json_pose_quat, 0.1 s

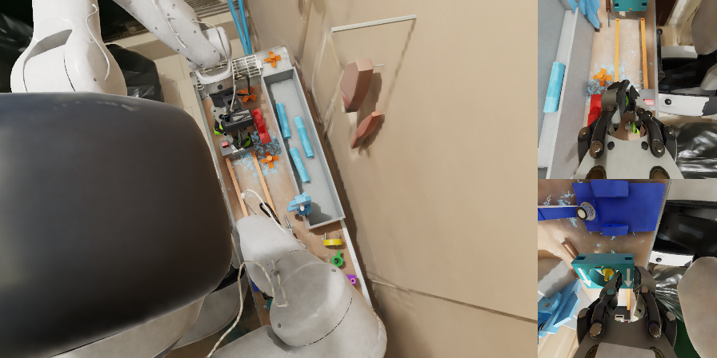R 191 -35 47, -1 -1 -100, -100 -8 1, 19. L 211 226 70, 7 -80 -60, -100 -8 -1, 0. Camera 216 -62 1056, 5 18 -98, 97 -25 0
{"right": {"position": [0.191, -0.035, 0.047], "rotation": [0.007, 0.734, -0.679, 0.000], "gripper": 0.019}, "left": {"position": [0.211, 0.226, 0.070], "rotation": [0.301, 0.657, -0.608, 0.330], "gripper": 0.000}}

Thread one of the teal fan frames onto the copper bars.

{"right": {"position": [0.191, -0.034, 0.038], "rotation": [0.008, 0.735, -0.678, 0.004], "gripper": 0.000}, "left": {"position": [0.208, 0.228, 0.066], "rotation": [0.301, 0.659, -0.608, 0.325]}}
